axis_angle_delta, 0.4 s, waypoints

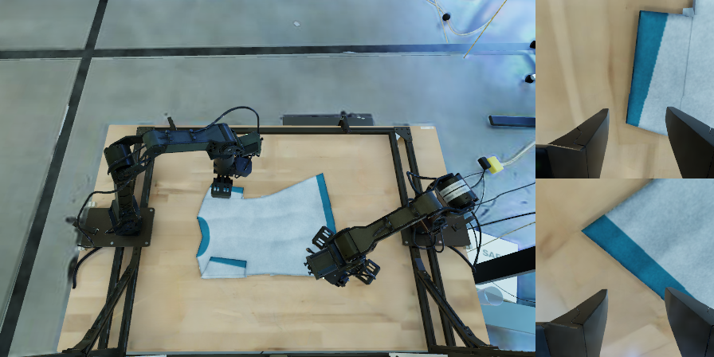R -107 -193 75, 11 -14 -98, 64 77 -4, 38. L 147 172 69, -1 12 -99, -100 4 2, 38. Camera -298 38 1049, 41 -1 -91, -1 -100 1

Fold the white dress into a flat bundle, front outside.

right position: -2.2 0.3 -0.1; rotation: -0.25 -0.06 -0.97 26.5
left position: 0.0 0.0 0.0; gripper: 3.8
